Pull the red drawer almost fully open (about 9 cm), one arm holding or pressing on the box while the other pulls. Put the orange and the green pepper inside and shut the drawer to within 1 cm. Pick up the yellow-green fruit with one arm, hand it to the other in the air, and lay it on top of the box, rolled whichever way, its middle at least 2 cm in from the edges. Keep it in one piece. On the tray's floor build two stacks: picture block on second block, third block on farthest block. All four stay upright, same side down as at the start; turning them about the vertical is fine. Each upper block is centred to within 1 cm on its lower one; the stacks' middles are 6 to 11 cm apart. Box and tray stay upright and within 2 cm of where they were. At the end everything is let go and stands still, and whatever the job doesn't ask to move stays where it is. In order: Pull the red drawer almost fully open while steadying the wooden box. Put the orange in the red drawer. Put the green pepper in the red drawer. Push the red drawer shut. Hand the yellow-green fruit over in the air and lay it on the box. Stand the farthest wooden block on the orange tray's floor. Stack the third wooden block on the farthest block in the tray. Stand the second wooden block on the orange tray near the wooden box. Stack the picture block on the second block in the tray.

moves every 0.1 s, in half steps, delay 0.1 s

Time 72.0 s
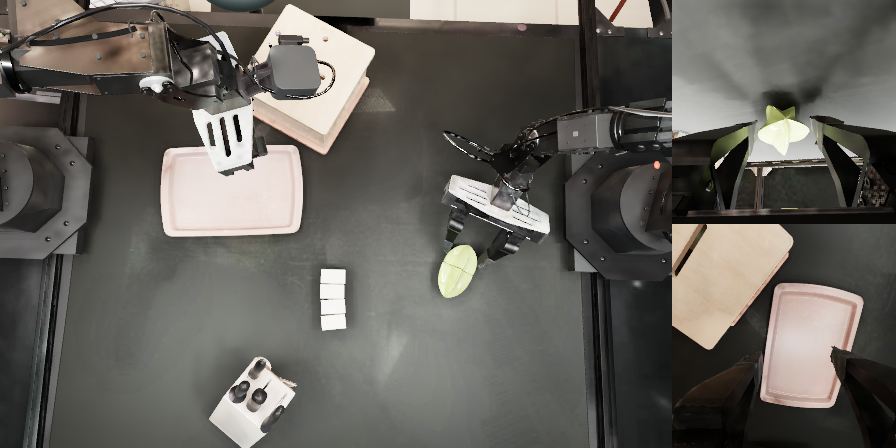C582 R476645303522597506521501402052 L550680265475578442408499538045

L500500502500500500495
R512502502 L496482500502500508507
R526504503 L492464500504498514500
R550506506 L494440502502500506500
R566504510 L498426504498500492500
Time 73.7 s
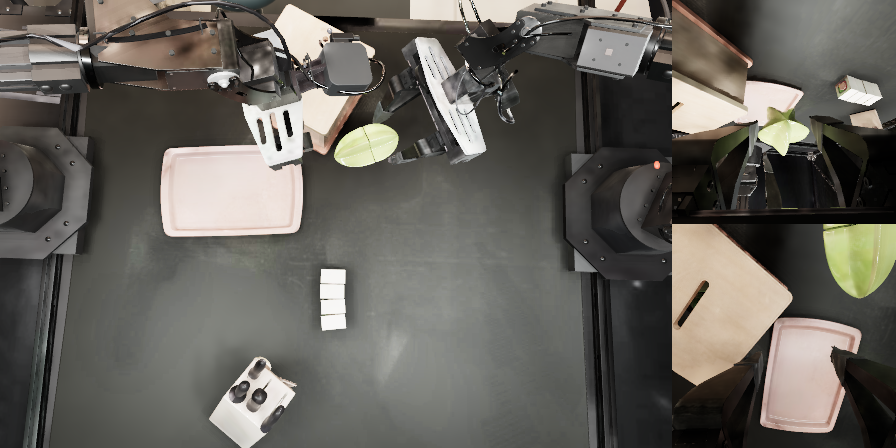C582 R489647306521598505522501402052 L513645306443580481471502596045

L465470543504518504500
L481478525504508504500
L490484514502504504500
L492484510
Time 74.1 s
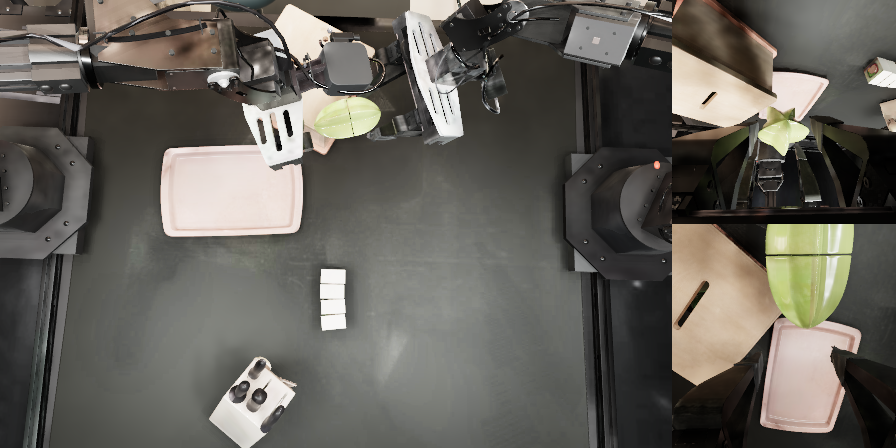C582 R489647306521598505522501402052 L511644309442580484475501597045

L492484510
L492486510
L494488510
L498492508
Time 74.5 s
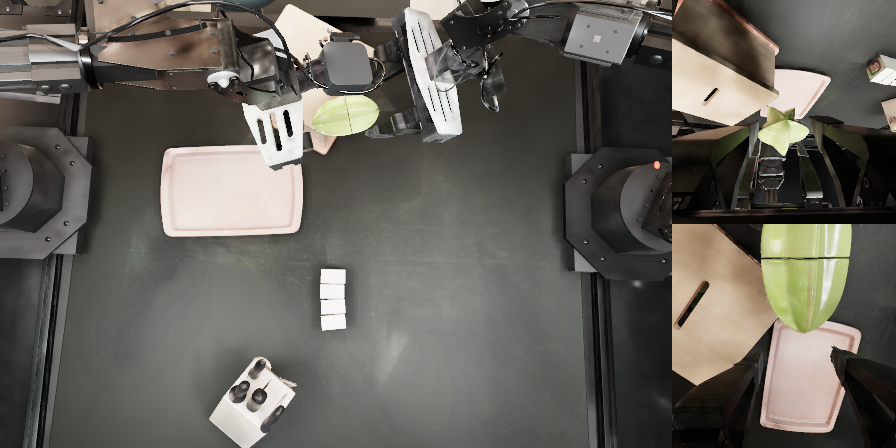C582 R489647306521598505522501402052 L510642310441579485476500597045

L498496504
hold
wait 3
R520492503502500490500
R538486507503500480500
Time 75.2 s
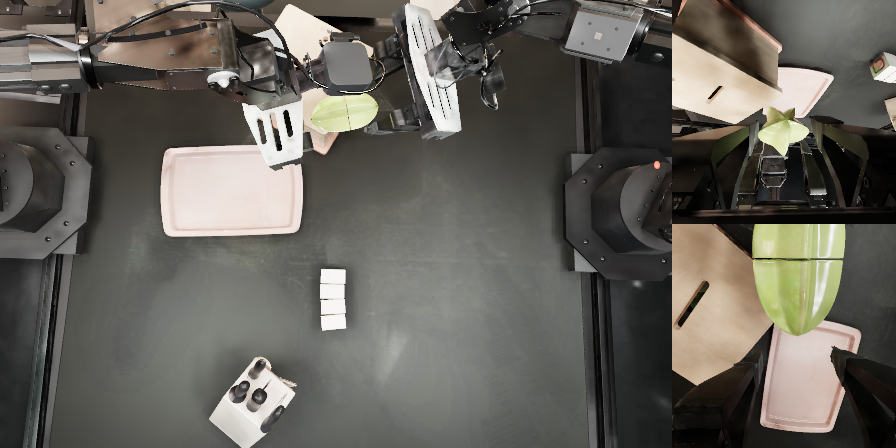C582 R490647306522597506522501402052 L510642310441579486477500597045

R546484511505498476500
R546484511505500476500
R538484509505500480500
R534486507505500482500
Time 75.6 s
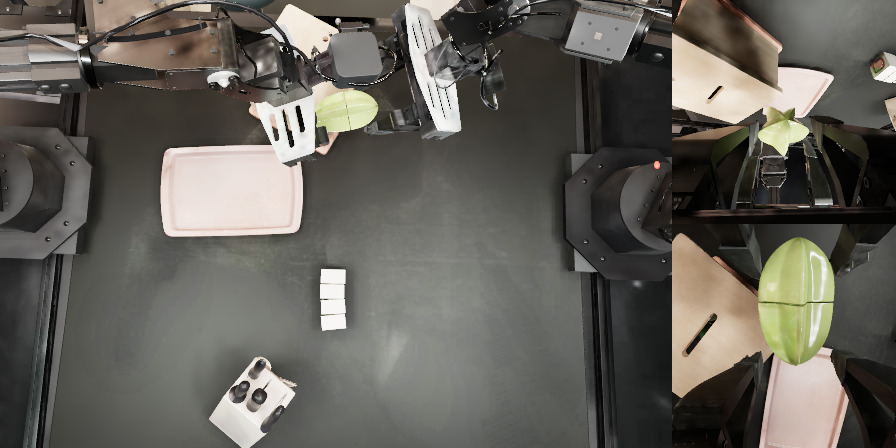C582 R497645307536593508522500402052 L510642310441579486477500597045

R522490505504500488500
R512494502502500494500
R504498502
hold
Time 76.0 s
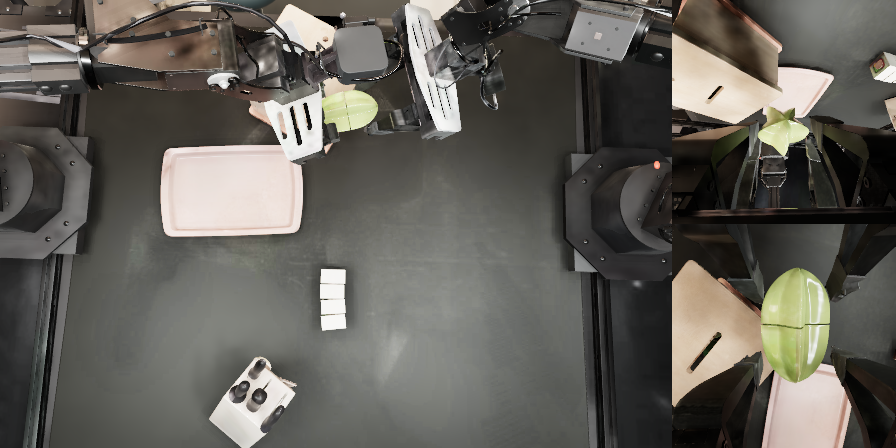C582 R500644308540591510523501403052 L510642310441579486477500597045

hold
R502500500500502498495
R500500500500502500495
R500500500500500500495
R498502500500500500495
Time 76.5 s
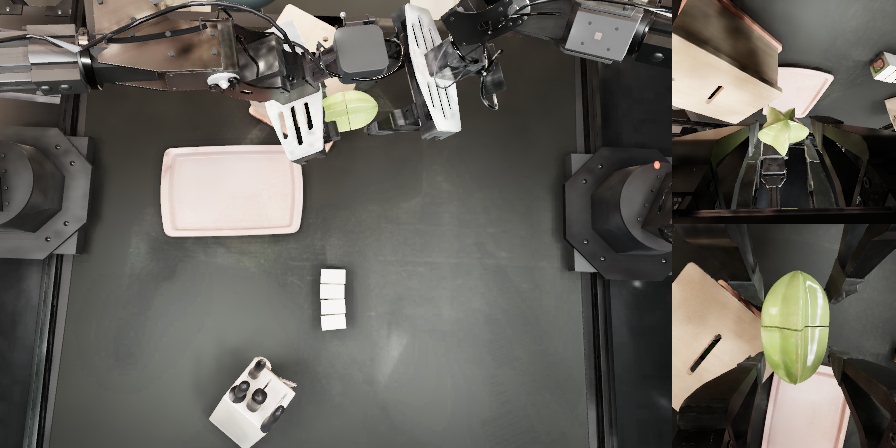C582 R500643308540591510523501403047 L510642310440579485477500597045

R498502500500500500495
R500500500500500500495
R500500500500500500495
R500500500500500500508
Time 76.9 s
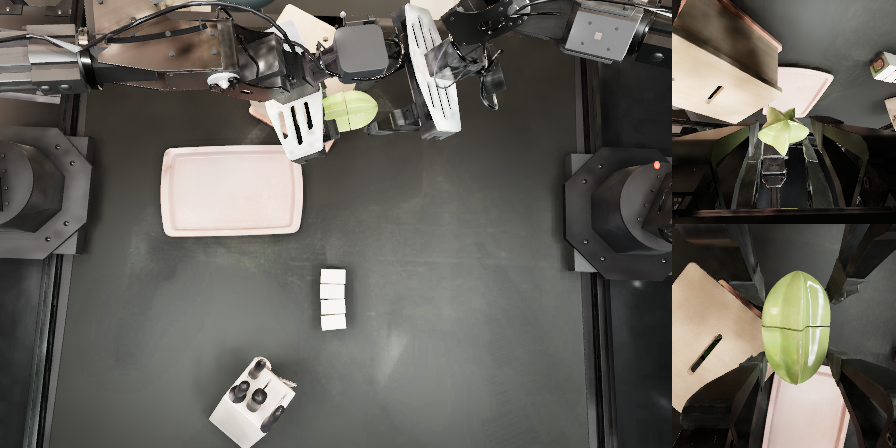C582 R500643308540591510523501403045 L510642310440579485477500597045

hold
hold
hold
hold
L500500500500500500514
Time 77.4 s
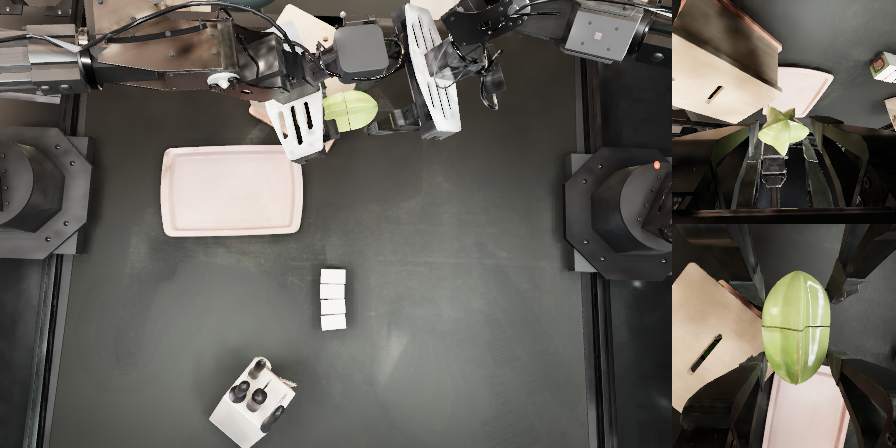C582 R500643308540591510523501403045 L510642310440579485477500597046

L500498500500500500508
L500500500500500500506
hold
hold
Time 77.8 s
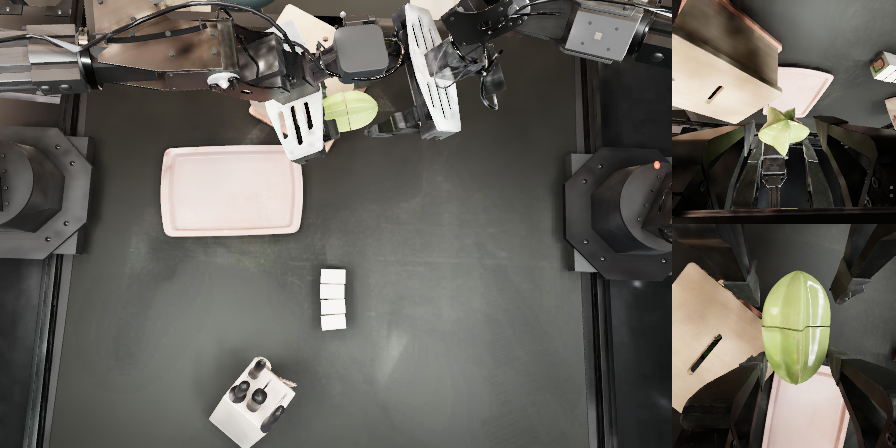C582 R500643308541591510523500403045 L510642310440579485477500597052

hold
L514510504504500492500
L528520507505500482500
L542520509505500482500
L552518508504498484500
L586514499507498474500
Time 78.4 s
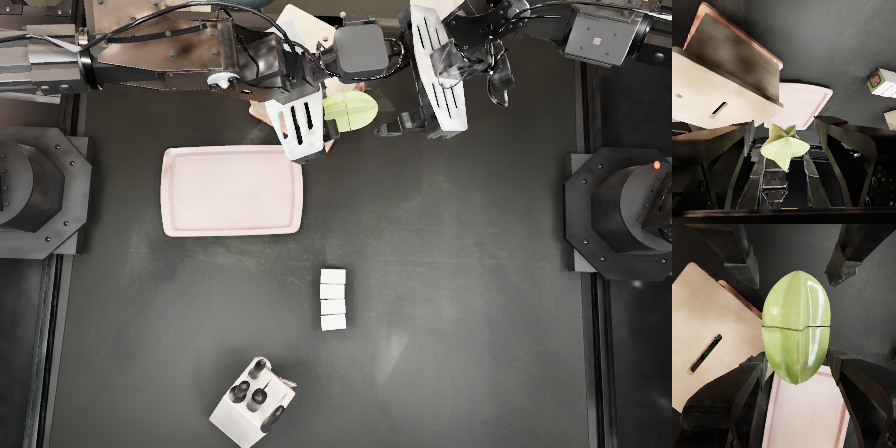C582 R500643308540591510523501403045 L517645312450586488477500597052

L620516488509500462500
R491502518500494500500 L637522464514500442500
R481504537502488502500 L642528446518498425500
R462508573502478502500 L616526442518494431500
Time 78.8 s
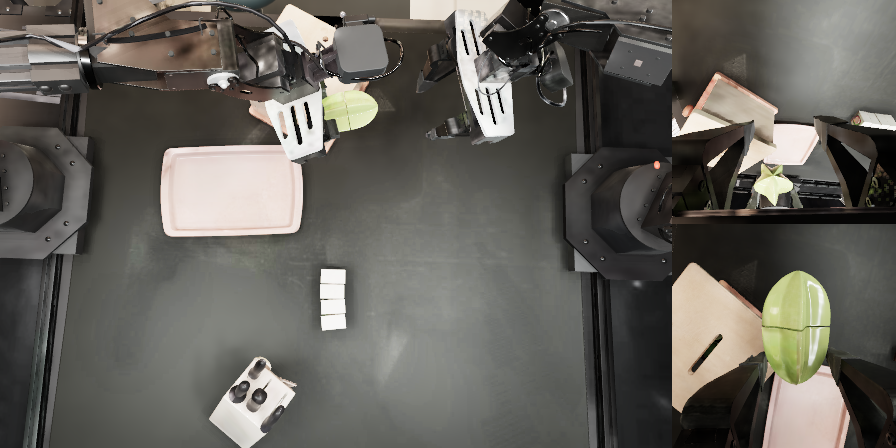C582 R499644310540591512525501403045 L539648306481598496480500598052

R449512604502468504500 L595522453514492446500
R446516614504462504500 L557514476509494468500
R447522604504464504500 L530508489504496484500
R462534567502478502500 L516506496502498492500
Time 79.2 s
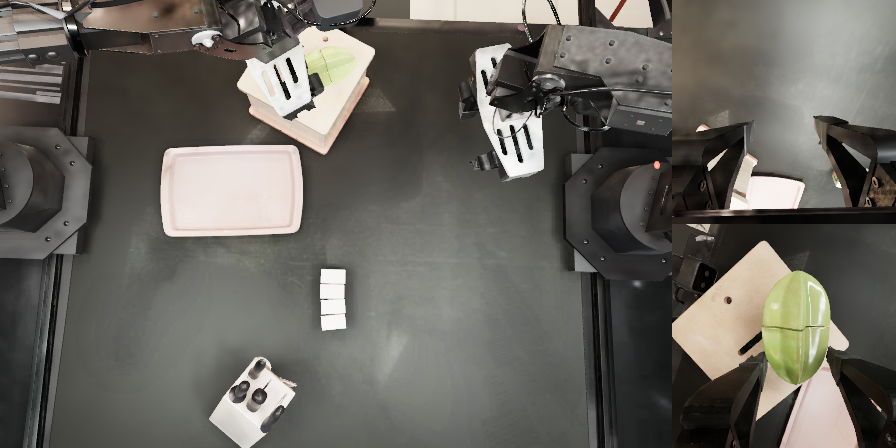C582 R491646328536591521543504410045 L547650303498600500478499598052

R477544541500488502500 L512506496
R489540518 L510506496
R492538510 L508506494
R492538506 L506506494
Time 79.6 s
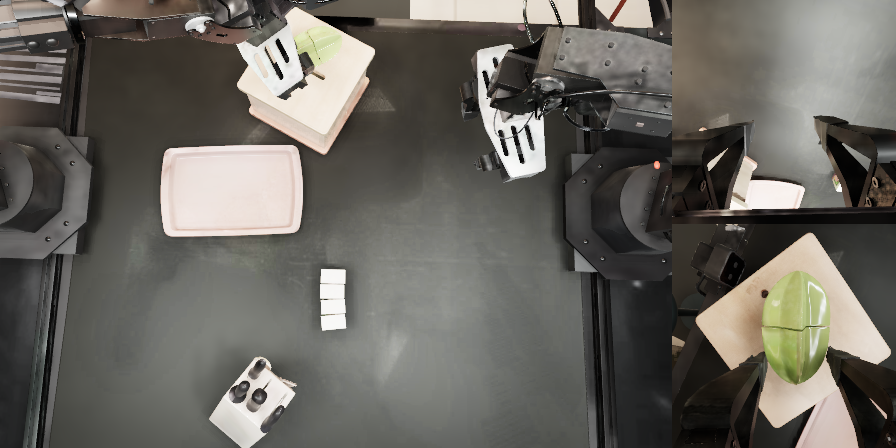C582 R490649331536590523545504411045 L547650302499600501478499598052

R492538506 L504504498
R492532506
R492526506
R492520506
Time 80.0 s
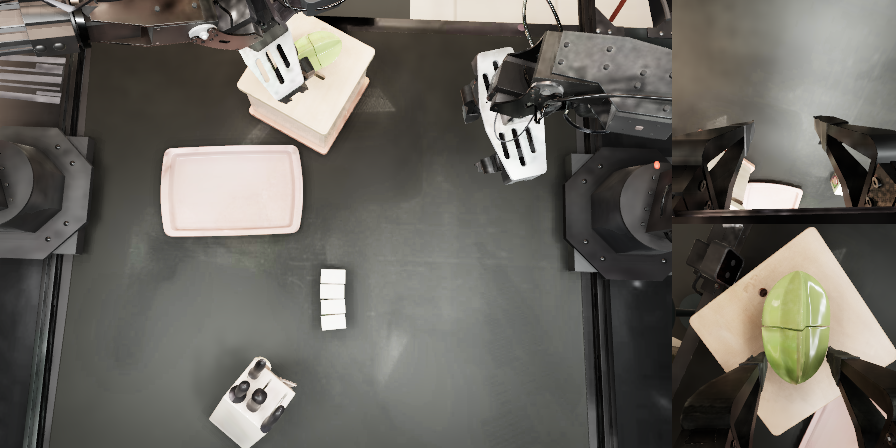C582 R490652331536590523545504411045 L548651302500600501478499597052

R492518506
R492518506
R492518506
R494514504
R496508502
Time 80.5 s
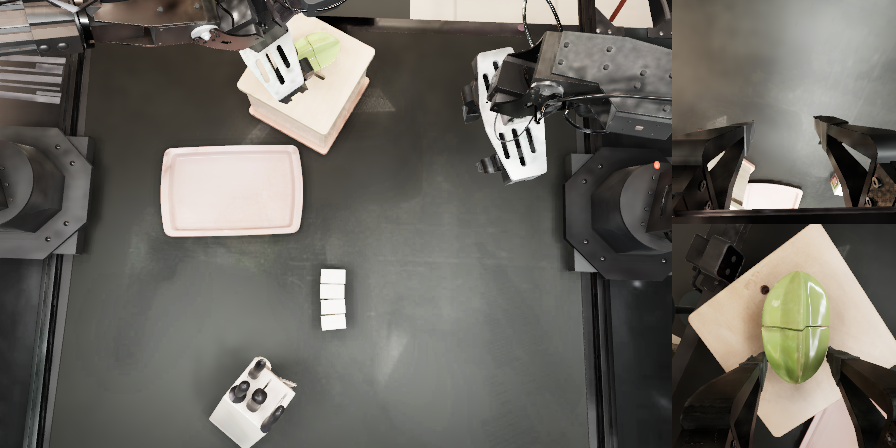C582 R489654331535591523546504412045 L548651302500600501478499597052

R498504500
hold
hold
hold
R500500500500500500514
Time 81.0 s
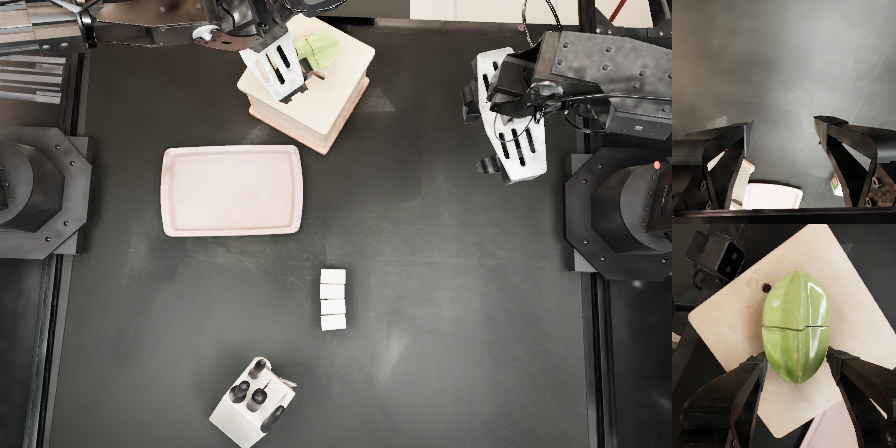C582 R489654331535591523547504412045 L548651302500600501478500597052

R500500500500500500507
hold
hold
hold
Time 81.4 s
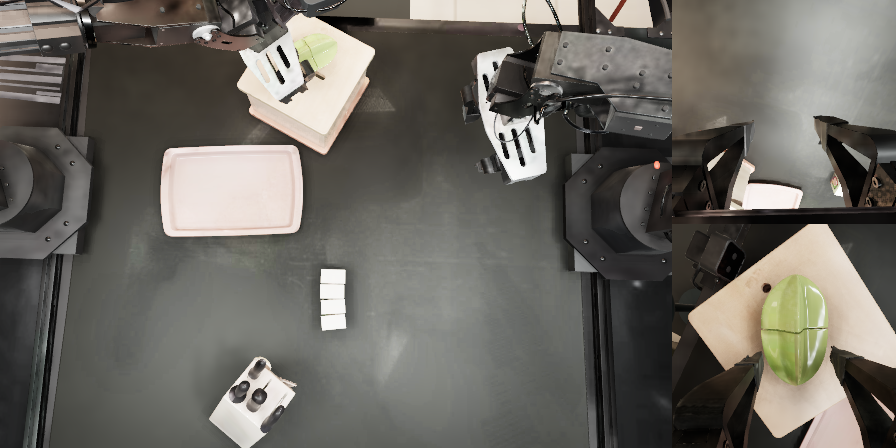C582 R489654331535591523547504412051 L548651302500600501478500597052

hold
R496484496502500498500
R492468492502500494500
R480434487502500496500
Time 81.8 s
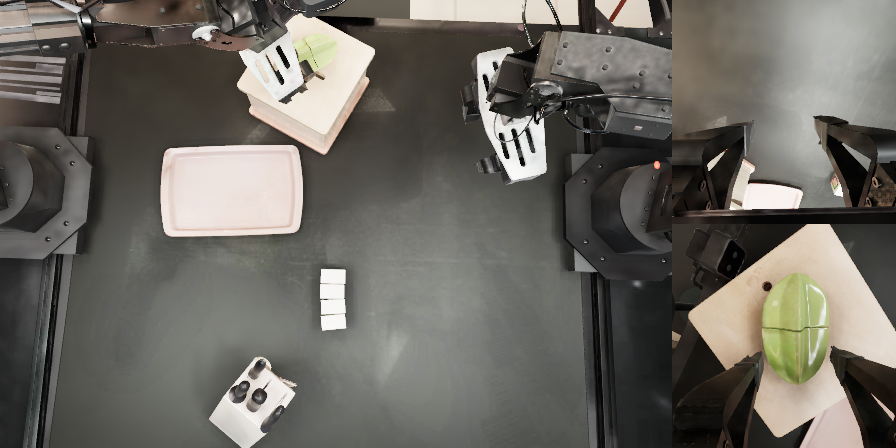C582 R487652331534591523547505412051 L548651302500600501478500597052

R471402479500502500500
R488408432504534514500
R513422390509566524500
R531458353509584528500
